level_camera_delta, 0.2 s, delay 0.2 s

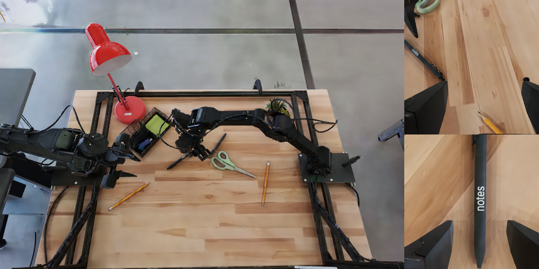R -46 996 379, -28 93 -23, -63 1 78, 37. L -225 852 265, 74 66 -12, -15 0 -99, 51. Camera 1026, 1 91 42, 100 -1 0

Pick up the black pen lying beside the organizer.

R500507499500501500499 L500500500500500500499
